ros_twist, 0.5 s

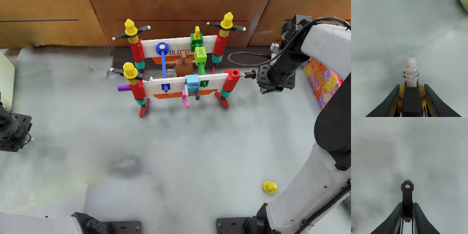R 417 -310 54, 13 -6 -99, -28 -96 2, 14. L 268 483 46, 11 48 -87, 99 -11 6, 28. Camera 80 6 553, 43 -1 -90, -3 -100 0

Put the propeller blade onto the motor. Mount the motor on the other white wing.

right_twist: {linear: {x: -0.102, y: 0.006, z: 0.037}, angular: {x: 0.06, y: 0.06, z: 0.47}}
right_gripper: {position: 0.000}
left_twist: {linear: {x: 0.012, y: -0.071, z: 0.024}, angular: {x: -0.06, y: -0.18, z: -0.52}}
left_gripper: {position: 0.000}
